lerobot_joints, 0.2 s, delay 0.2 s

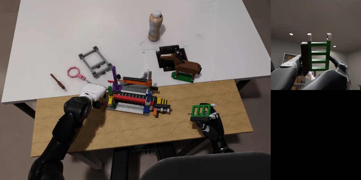R joints 6 -14 4 -23 48 -3 11, 333 -168 231, 21 70 68, 94 -34 7, 54, tips -1 81 174, -2 150 179, -14 100 120, -32 100 120, -50 102 118. L joints -37 29 -23 -4 52 11 -60, 482 174 54, -4 -18 -98, 97 -24 0, 27, tips -1 99 164, -5 144 174, 7 102 116, 26 106 115, 44 111 111. Camera 117 64 872, 44 -3 -90, -8 -100 0
{"right_j1.pos": 6.4, "right_j2.pos": -14.1, "right_j3.pos": 3.6, "right_j4.pos": -22.9, "right_j5.pos": 47.8, "right_j6.pos": -3.2, "right_j7.pos": 11.0, "right_grip.pos": 54, "right_thumb_x.pos": -0.6, "right_thumb_y.pos": 81.0, "right_thumb_z.pos": 173.8, "right_index_x.pos": -1.8, "right_index_y.pos": 150.0, "right_index_z.pos": 179.3, "right_middle_x.pos": -14.3, "right_middle_y.pos": 100.1, "right_middle_z.pos": 119.8, "right_ring_x.pos": -32.0, "right_ring_y.pos": 99.9, "right_ring_z.pos": 119.6, "right_little_x.pos": -50.3, "right_little_y.pos": 102.4, "right_little_z.pos": 118.4, "left_j1.pos": -36.9, "left_j2.pos": 29.2, "left_j3.pos": -23.4, "left_j4.pos": -4.4, "left_j5.pos": 51.9, "left_j6.pos": 11.2, "left_j7.pos": -59.8, "left_grip.pos": 29, "left_thumb_x.pos": -1.3, "left_thumb_y.pos": 99.1, "left_thumb_z.pos": 164.3, "left_index_x.pos": -4.6, "left_index_y.pos": 143.7, "left_index_z.pos": 174.1, "left_middle_x.pos": 7.3, "left_middle_y.pos": 102.1, "left_middle_z.pos": 116.0, "left_ring_x.pos": 26.2, "left_ring_y.pos": 106.3, "left_ring_z.pos": 114.8, "left_little_x.pos": 44.2, "left_little_y.pos": 110.9, "left_little_z.pos": 111.4}

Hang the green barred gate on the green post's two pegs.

{"right_j1.pos": 8.8, "right_j2.pos": -9.0, "right_j3.pos": 1.6, "right_j4.pos": -23.2, "right_j5.pos": 56.2, "right_j6.pos": -0.7, "right_j7.pos": 3.1, "right_grip.pos": 10, "right_thumb_x.pos": -0.6, "right_thumb_y.pos": 80.9, "right_thumb_z.pos": 173.8, "right_index_x.pos": -1.8, "right_index_y.pos": 149.9, "right_index_z.pos": 179.3, "right_middle_x.pos": -14.3, "right_middle_y.pos": 100.1, "right_middle_z.pos": 119.8, "right_ring_x.pos": -32.0, "right_ring_y.pos": 100.0, "right_ring_z.pos": 119.4, "right_little_x.pos": -50.3, "right_little_y.pos": 102.4, "right_little_z.pos": 118.4, "left_j1.pos": -36.9, "left_j2.pos": 29.2, "left_j3.pos": -23.4, "left_j4.pos": -4.4, "left_j5.pos": 51.9, "left_j6.pos": 11.2, "left_j7.pos": -59.8, "left_grip.pos": 33, "left_thumb_x.pos": -1.3, "left_thumb_y.pos": 99.7, "left_thumb_z.pos": 164.1, "left_index_x.pos": -4.5, "left_index_y.pos": 143.2, "left_index_z.pos": 174.0, "left_middle_x.pos": 7.3, "left_middle_y.pos": 102.1, "left_middle_z.pos": 116.0, "left_ring_x.pos": 26.2, "left_ring_y.pos": 106.3, "left_ring_z.pos": 114.8, "left_little_x.pos": 44.2, "left_little_y.pos": 110.9, "left_little_z.pos": 111.4}
